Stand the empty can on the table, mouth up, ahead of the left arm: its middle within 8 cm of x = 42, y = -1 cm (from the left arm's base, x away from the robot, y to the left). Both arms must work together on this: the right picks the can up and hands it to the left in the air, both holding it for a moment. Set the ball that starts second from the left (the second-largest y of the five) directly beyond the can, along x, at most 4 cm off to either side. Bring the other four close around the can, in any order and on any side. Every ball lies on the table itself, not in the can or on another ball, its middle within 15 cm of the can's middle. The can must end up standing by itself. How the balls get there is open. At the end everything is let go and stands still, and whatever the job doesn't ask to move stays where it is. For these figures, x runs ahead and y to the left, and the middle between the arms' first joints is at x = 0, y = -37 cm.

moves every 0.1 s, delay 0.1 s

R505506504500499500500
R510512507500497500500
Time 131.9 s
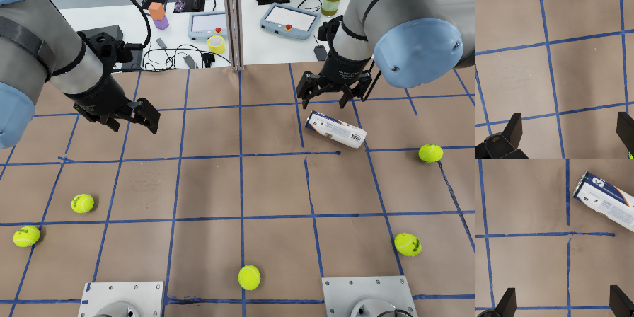C566 R548620338496600500600504501088 L437608318503600505599497489087

R522525516500487500500
R532537522500477499500
R541547529501466499500
R546553532501459499500
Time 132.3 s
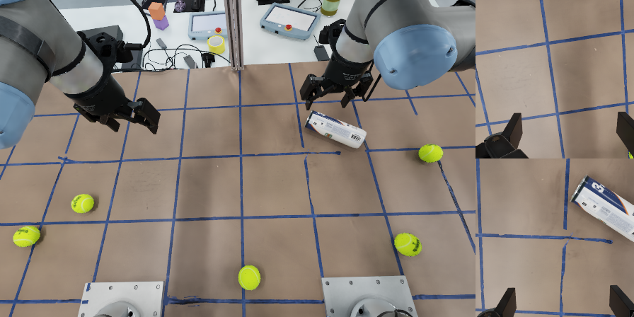C566 R553627342496600499599504513088 L437608318503600505599497489087

R550557535501454498500
R552559536501452498500
R552562536501451498500
R553564536501451498500
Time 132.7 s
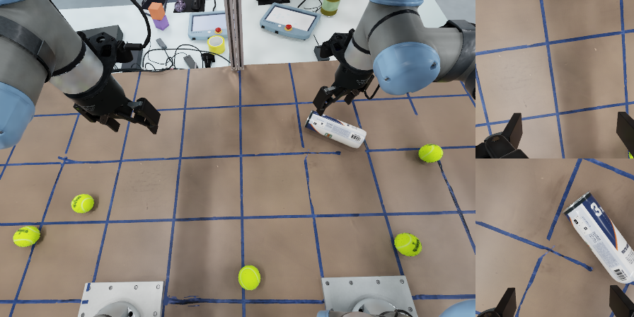C566 R565640350498600499587502549088 L437608318503600505599497489087

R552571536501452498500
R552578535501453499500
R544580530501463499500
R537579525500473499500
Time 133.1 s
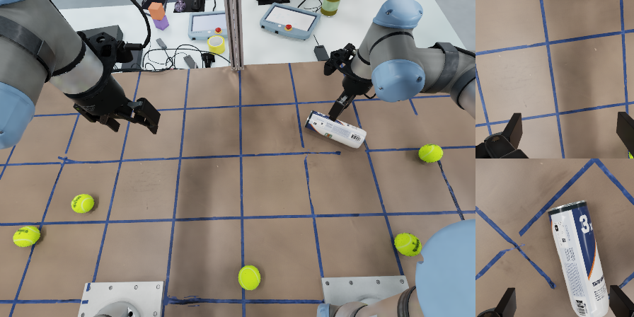C566 R577657359499600500561500579088 L437608318503600505599497489087

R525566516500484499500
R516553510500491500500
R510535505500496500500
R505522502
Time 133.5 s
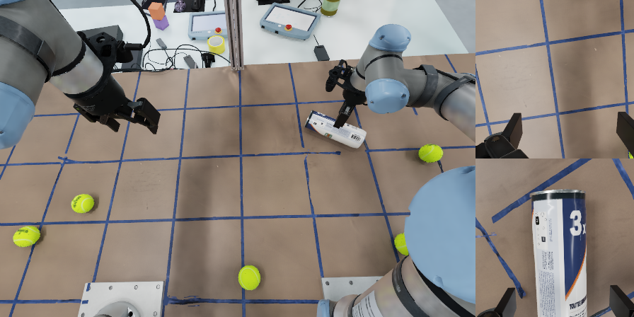C566 R583672363500600500550500587088 L437608318503600505599497489087

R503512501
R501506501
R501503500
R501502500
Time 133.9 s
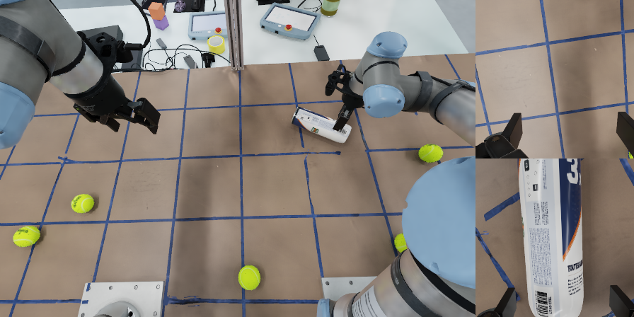C566 R584675363500600500549500587088 L437608318503600505599497489087

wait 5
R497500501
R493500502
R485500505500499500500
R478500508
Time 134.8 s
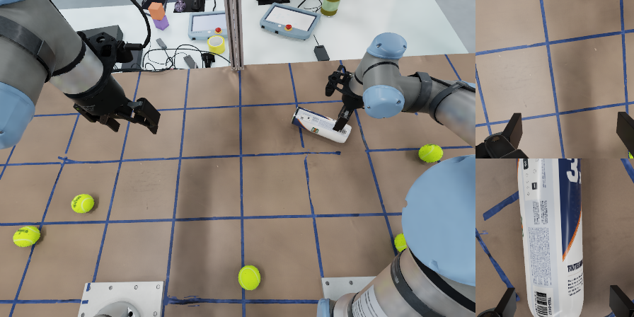C566 R583676363500600500549500587088 L437608318503600505599497489087

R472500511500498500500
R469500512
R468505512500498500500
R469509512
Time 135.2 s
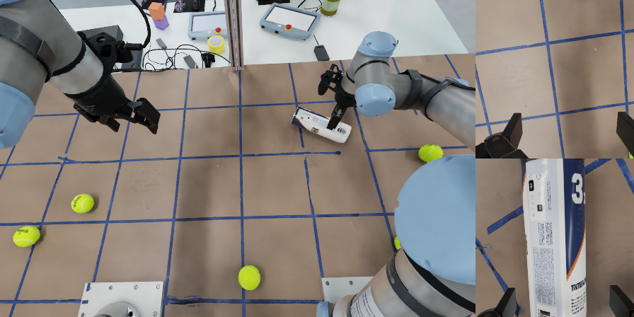C566 R577676366500600500548500588088 L437608318503600505599497489087

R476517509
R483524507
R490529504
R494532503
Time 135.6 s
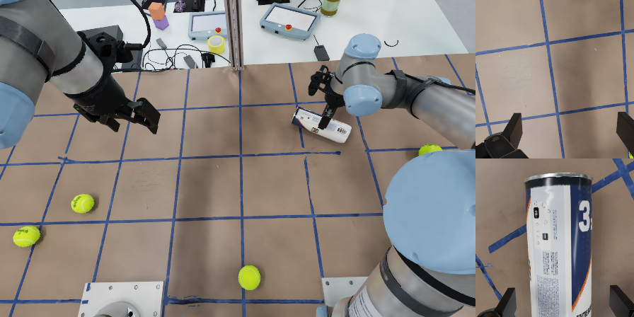C566 R572680368499600500548500588088 L437608318503600505599497489087

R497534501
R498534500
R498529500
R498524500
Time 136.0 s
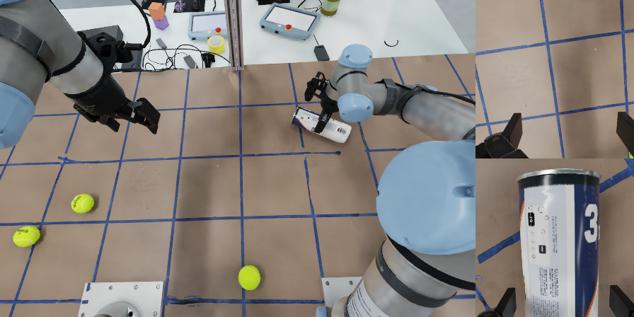C566 R571688368499600500547500588088 L437608318503600505599497489087

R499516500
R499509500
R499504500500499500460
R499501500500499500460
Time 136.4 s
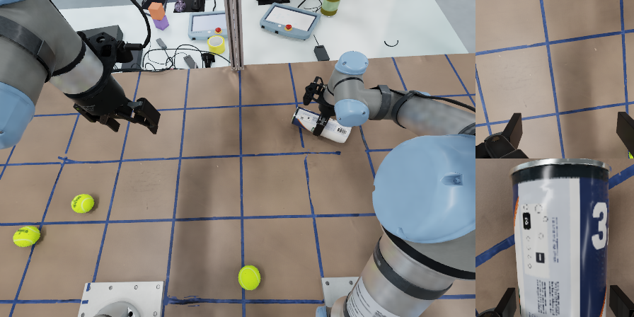C566 R571692368499600500547500588088 L437608318503600505599497489087

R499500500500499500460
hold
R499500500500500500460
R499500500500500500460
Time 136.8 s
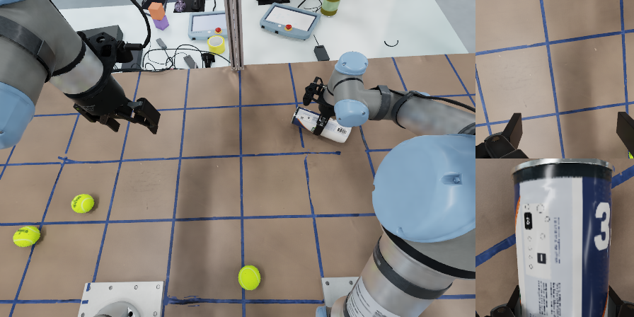C566 R571692368499600500547500588074 L437608318503600505599497489087

R499500500500500500460
R499500500500500500460
R500500500
hold
R500491500
R500482500
R496457499
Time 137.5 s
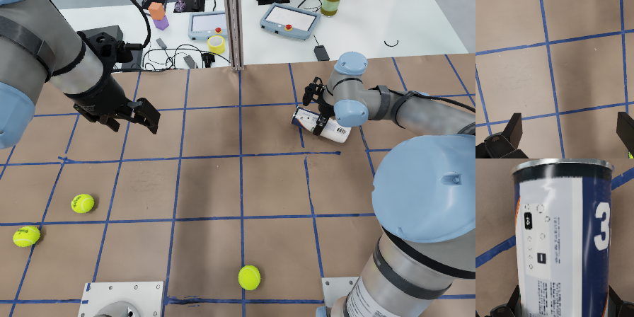C566 R571692368499600499547501588074 L437608318503600505599497489087

R493433499
R476418494505502503490
R461409489509504507490
R443414485517508515490
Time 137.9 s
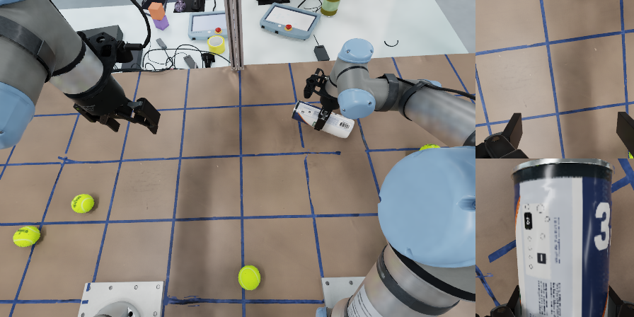C566 R567677367498600501548500588074 L437608318503600505599497489087

R430421481524511521490
R422434478530514526490
R418443477533515530490
R416450476535516531490 L506498500
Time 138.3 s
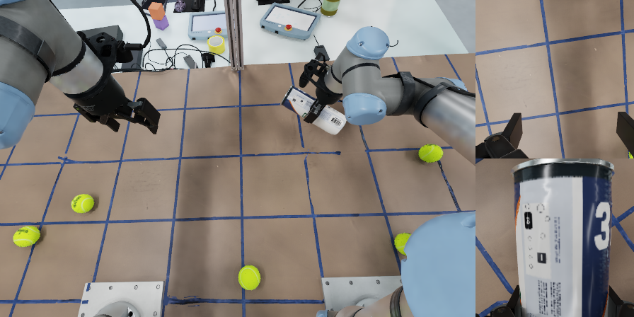C566 R550659363482596523557491582074 L437608318503600505599497489087

R415454475535516532490 L513495500
R415457475536516533490 L530488501499498500500
R415458474536516533490 L545482503499497501500
R415458473536516533490 L559476508498495501500
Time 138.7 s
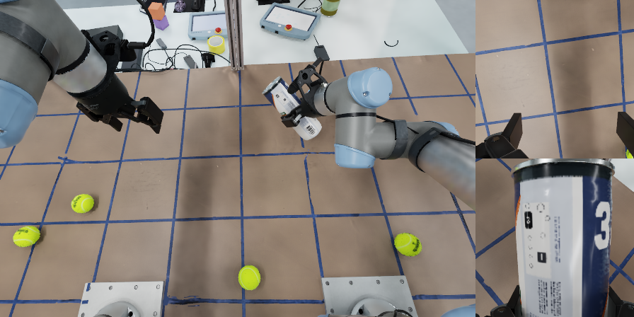C566 R530649359465577553571485569074 L442607318503600505599497489087

R415457472536516533490 L569472513498494501500
R415459471536516533490 L573469521498494501500
R416459471536516534490 L575467527497493502500
R418459471536516533490 L572467535497493502500
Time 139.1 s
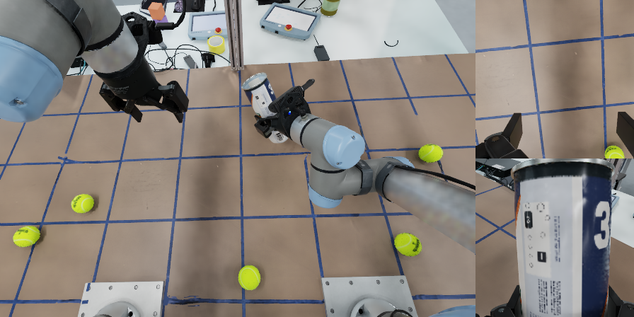C566 R509639354458547578583486554074 L458600322502600503600498494087

R419460471535515533490 L570467542497493502500
R426463472530513529490 L561470544498494501500
R431466474525511524490 L553473545498494501500
R446474479517507517490 L540480537499496501500
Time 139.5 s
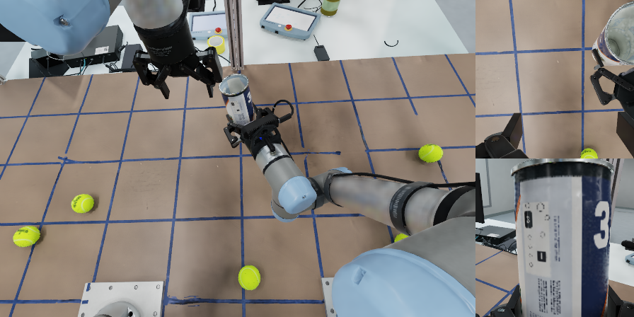C566 R490630348460513591591495540074 L474592331501600501600499500087

R458480483511505511490 L529485530499497501500
R473487489506503506490 L519491519
R484492494503501503490 L511495512
R492496497 L506497506
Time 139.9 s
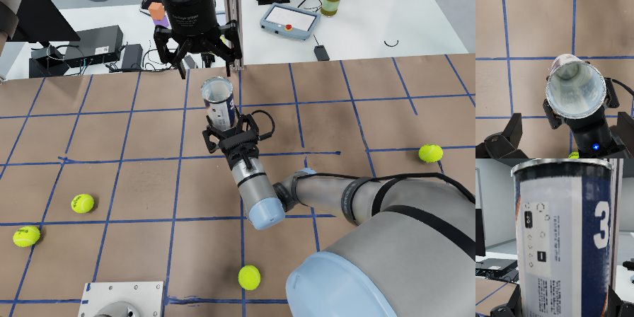C566 R480626344463501593593499537074 L481588338500600500600500502087

R496497499 L503499503
R499498500 L501500502
hold
hold
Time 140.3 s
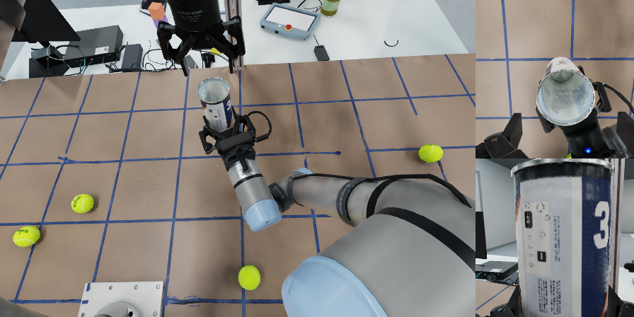C566 R479625344463501593593500537074 L481588339500600500600500502087

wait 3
L500503500
L500506500
L500515501
L500522501
L500527501
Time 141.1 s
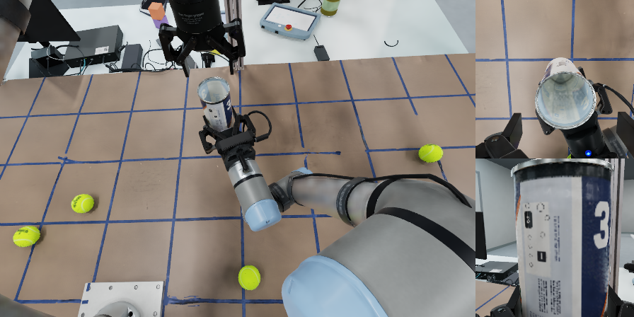C566 R479625344463501593593500537074 L481591339500600500600500502087

L499531501
L499533500
L499534500
L499534500
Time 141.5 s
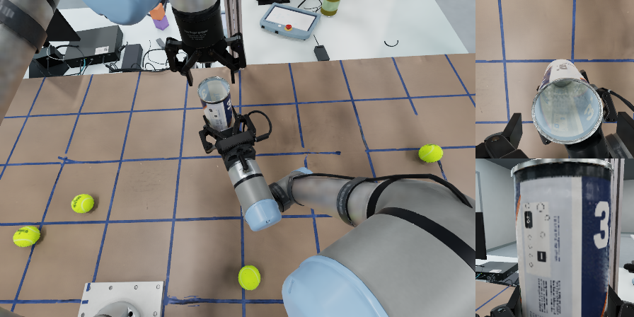C566 R479625344463500593593500537074 L482598340500600500600500502087

L499533499
L499527499
L499522499
L499513499
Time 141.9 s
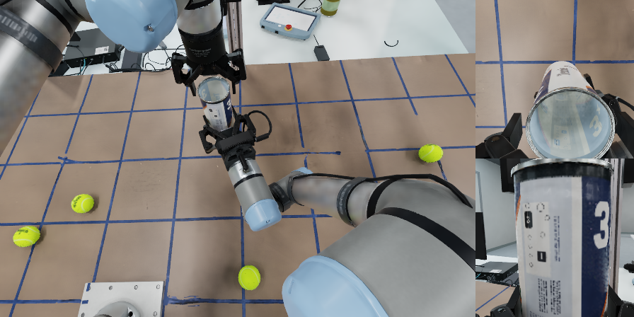C566 R479625344463500593593500537074 L482606340500600500600500502087

L499506499
L499502500500500500460
L499500500500500500460
L500499500500500500460
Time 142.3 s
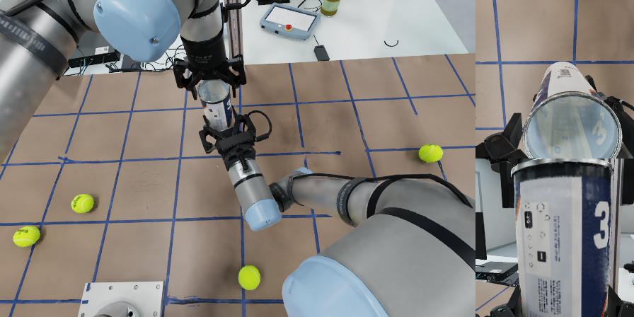C566 R479625344463500593593500537074 L481608340500600500600500502087

L500499500
L500499500500500500460
L500500500500500500460
R500501500500500500514 L500500500500500500460
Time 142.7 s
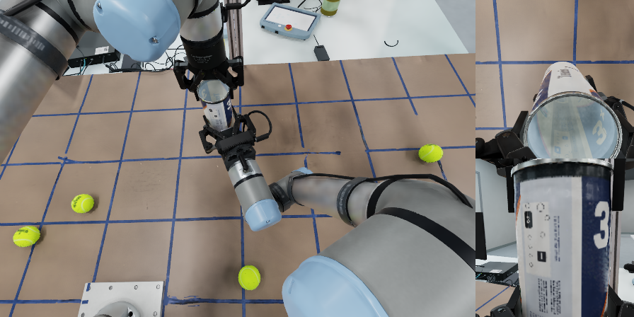C566 R479625344463500593593500537074 L481608339500600500600500502076

R500501499500500500514
R503501491500500500514
R506501483500500500514
R523503469500501500514
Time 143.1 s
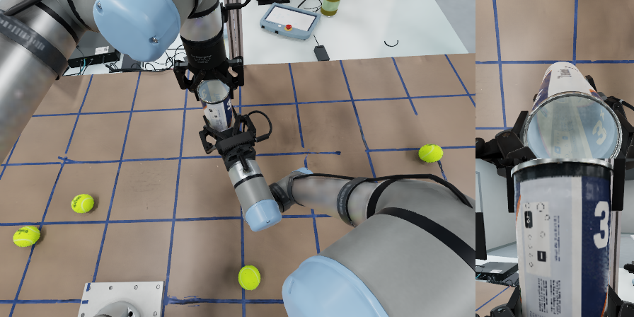C566 R480626343463500593593500537087 L481608339500600499600500502076

R538504458
R563510471495503501500 L495501498
R583515487491505501500 L491502496
R597520505483508502500 L479505491
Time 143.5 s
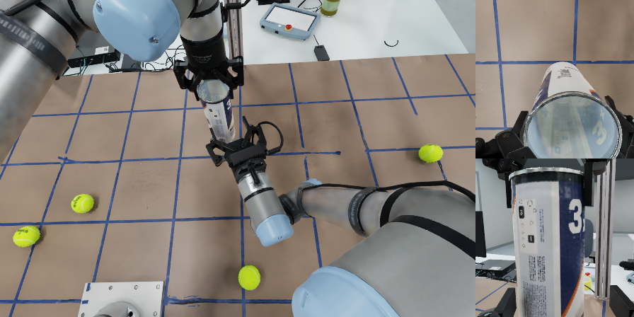C566 R490627335465502593594500535088 L481608340500600500600500503076

R605524518477511503500 L467508486
R610527523472513503500 L452512479
R612529525469514504500 L441515474
R614529523467515504500 L432517470
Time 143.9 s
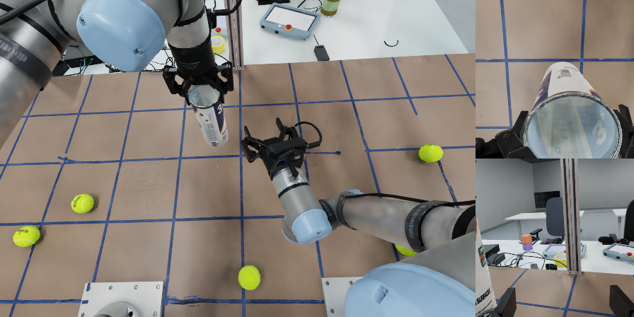C566 R516633339473520594596508526088 L472610336500600500600501503076

R615530521466515504500 L427518468
R616530518466516504500 L425519466
R616529515466516504500 L424520466
R617529512466516504500 L423520466
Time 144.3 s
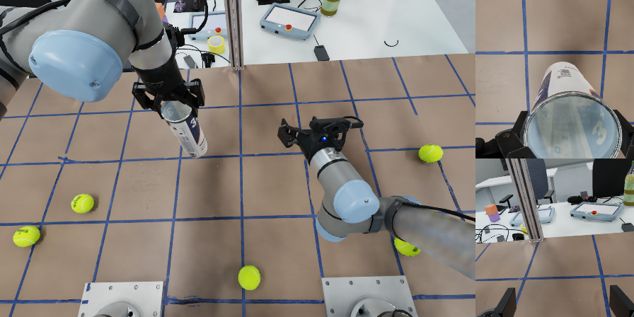C566 R543640345484545588598516510088 L454614329499600500600501503076

R617529509466516504500 L423520465
R617527507466516504500 L423521465
R617527504466516504500 L423521465
R617526500466515504500 L424523466
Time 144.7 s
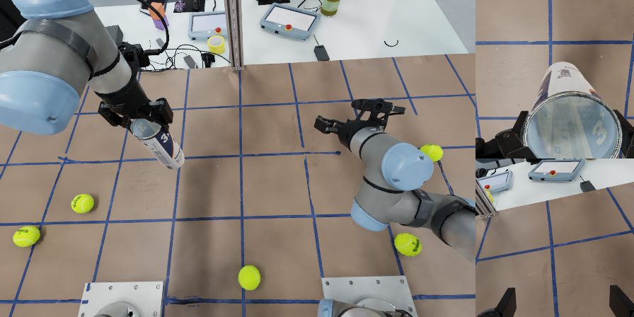C566 R571647347493568573598519491088 L436619321499600500600501503076

R617526498467515504500 L425525466
R617526494467515504500 L427531467
R617525492467515504500 L429536468
R617527488466516503500 L436545471
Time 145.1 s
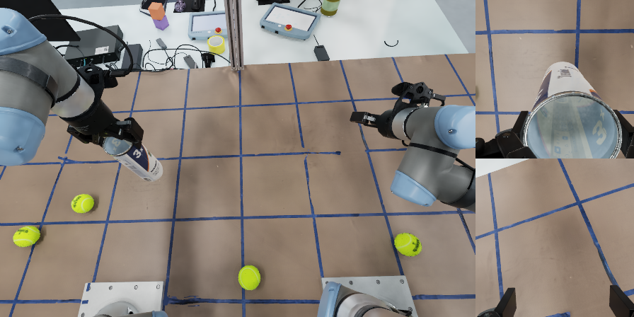C566 R599654347499586552595517474088 L417625314499600500600501503076

R617526486466516503500 L443553474
R616526483466516503500 L458557480
R616526481466515503500 L471559485
R614530478469514503500 L483554490
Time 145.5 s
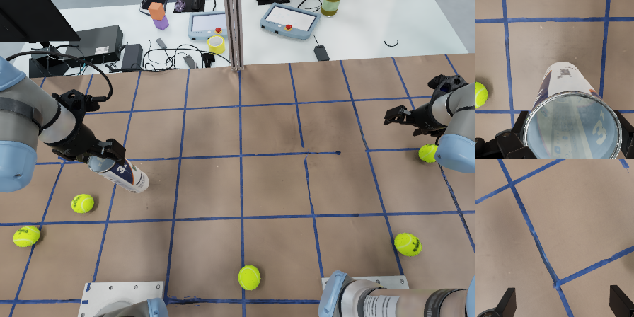C566 R627660344501597526590510457088 L404638308499600500600501503076

R612533476472512503500 L491549494
R599540477479509502500 L496538496
R585545480485507502500 L499529498
R561543485491504501500 L500519498
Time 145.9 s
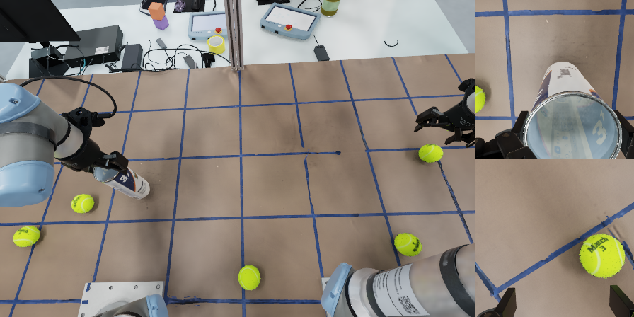C566 R653669338501600504585502448088 L402648307499600500600501503076

R541539490495502501500 L500512499
R524528494 L500507499
R513518497 L500504499
R507510499 L501503499
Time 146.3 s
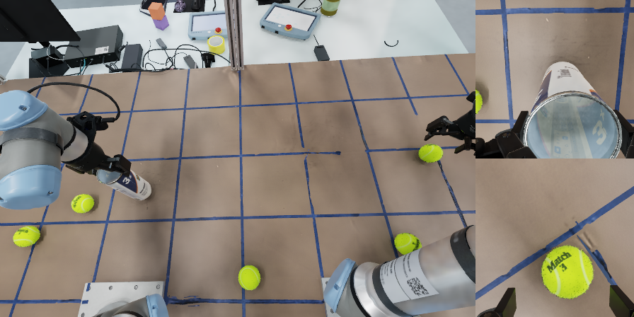C566 R662677336500600500584500446088 L402651307499600500600501503076

R504505499 L501502499
R502502499 L501502499
hold
hold
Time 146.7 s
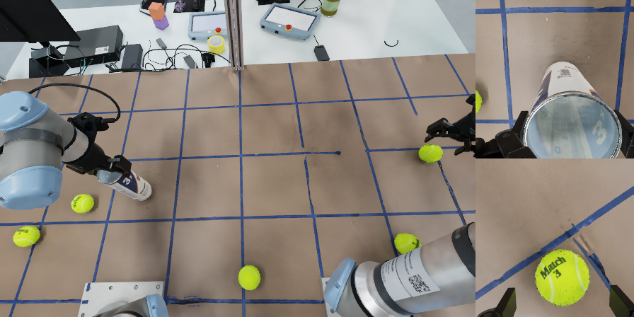C566 R663679336500600500584500446088 L402651307500600500600500503076

hold
R499498500
R499498500
R499498500
R499498501
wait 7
R501503500 L500499500500500500514
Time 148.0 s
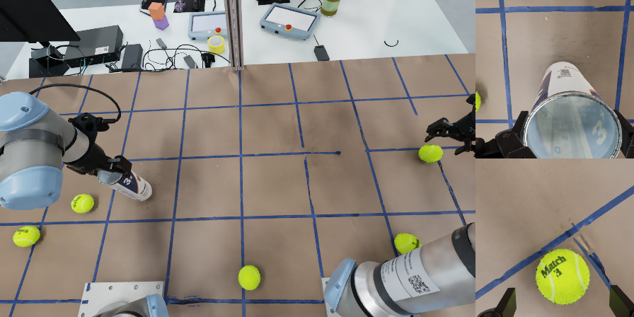C566 R663678336500600500584500446088 L402652307500600500600500502076

R501506500 L500499500500500500512
R501512499 L500491500500500500512
R501519499 L500483500500500500512
R501524498 L493462497500500500508
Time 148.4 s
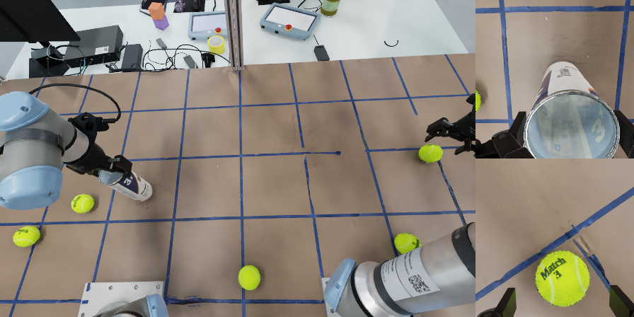C566 R663679336500600500584500446088 L402651307500600499600500502088

R501527498 L487445495
R501529498 L463455484501497500500
R500530498 L441471475501494500500
R500530498 L424495467501491500500
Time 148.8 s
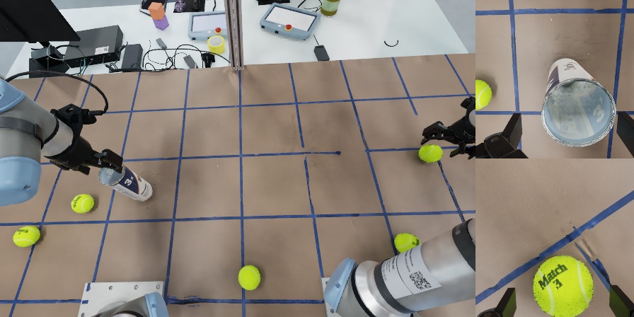C566 R664685336500600500584500446088 L397640305500600500600500504088

R500529498 L413513462500489500500
R500525498 L408527458500487499500
R500520498 L406533457500486500500
R500514498500501500460 L405537457500486500500
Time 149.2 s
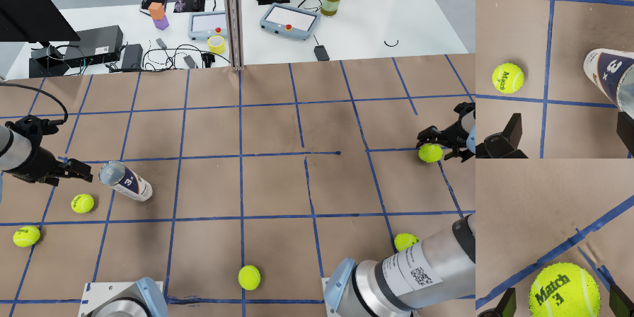C566 R664691336500600500584500446088 L376643296500600500599500513088

R500508498500501500460 L404538456500486500500
R499505498500501500460 L404539456500486500500
R499503498 L404540456500485499500
R499503497499500501460 L404540456500485499500
